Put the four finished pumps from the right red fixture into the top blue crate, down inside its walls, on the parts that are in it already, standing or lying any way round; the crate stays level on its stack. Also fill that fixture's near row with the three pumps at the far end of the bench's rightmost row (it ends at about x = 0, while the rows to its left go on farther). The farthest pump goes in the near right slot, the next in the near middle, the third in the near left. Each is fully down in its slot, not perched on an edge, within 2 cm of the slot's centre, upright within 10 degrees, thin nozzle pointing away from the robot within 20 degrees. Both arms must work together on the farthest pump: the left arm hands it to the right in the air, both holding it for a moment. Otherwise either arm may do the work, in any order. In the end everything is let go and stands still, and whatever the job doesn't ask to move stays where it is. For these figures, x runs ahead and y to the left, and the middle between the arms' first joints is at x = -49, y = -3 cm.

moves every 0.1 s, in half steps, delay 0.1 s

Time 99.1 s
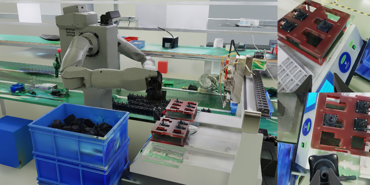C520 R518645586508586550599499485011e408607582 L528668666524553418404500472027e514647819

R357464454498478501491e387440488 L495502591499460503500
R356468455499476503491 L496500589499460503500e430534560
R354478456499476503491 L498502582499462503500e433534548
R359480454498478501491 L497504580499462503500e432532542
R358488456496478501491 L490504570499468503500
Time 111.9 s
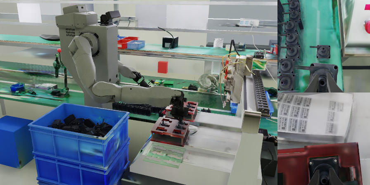C520 R565687624521587545591499460012e445636605 L532707785566571475466499406011e413646866

R500500500500500500489
R500500500500500500489
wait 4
R500484500 L503486486499502496490
R500466500 L506472470498504494490
R497448499 L510452435497510491490
R500428500 L511440409496516489490
R500418496 L508440388492520490490
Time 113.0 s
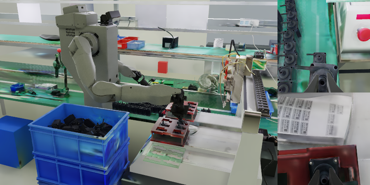C520 R565681625520587545592500460012e445634603 L533699775568566470460500408011e417649864

R500418496 L510444388495518491490e550548467
R498402494 L509450392495518493490e553550464
R492386495 L510448394495518493490
R460394483501494497490 L508452401495518493490
R428412473500490496490 L510454405495518493490
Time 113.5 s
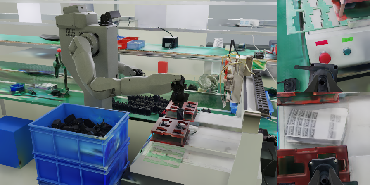C520 R562658625520586546592499462012e442627598 L535687750566561457446500416011e430658858

R394446460500488500490 L507458410498520494490
R378470458499486503490 L506460412499522496490e586518479
R370478460499484503490e386454446 L507460416499522496490e594510483
R371474462499484503490e384446451 L506462419501524497490
R366464460498482501490e381440454 L510464422501524497490
